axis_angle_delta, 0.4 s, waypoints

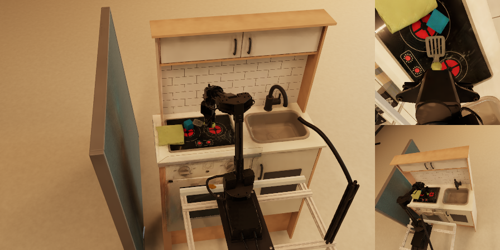R 321 44 125, 1 -1 -100, 88 -48 1, 21. Camera -755 241 1094, 74 -7 -67, -10 -99 0

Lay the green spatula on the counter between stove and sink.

position: -0.1 -5.7 0.2; rotation: 0.02 -0.06 -1.00 23.5; gripper: 0.0
